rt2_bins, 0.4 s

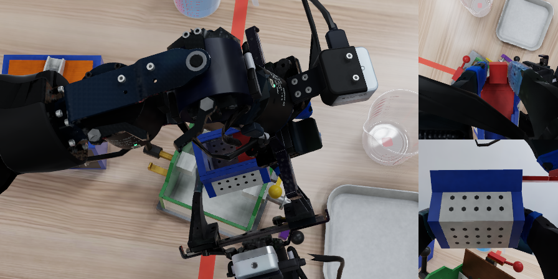R 271 -18 224, 82 39 43, 34 -92 19, 68. L 301 -88 281, 18 -49 -86, -94 -33 -1, 22. Camera 57 -20 913, 33 4 -94, 13 -99 0

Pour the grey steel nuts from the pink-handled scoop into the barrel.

0 127 129 128 128 128 129 128 127 135 135 126 128 129 142
